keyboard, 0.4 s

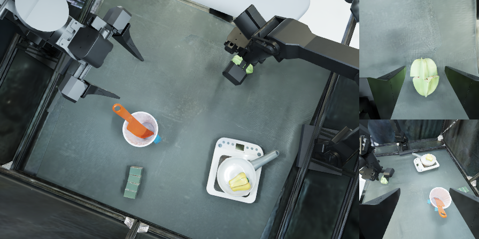R -105 463 125, 67 63 -40, -52 2 -85, 86. L 194 732 250, -16 98 13, 60 -1 80, 68. Camera 774, 0 100 8, 100 0 0

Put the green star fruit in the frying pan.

L> f8 x1
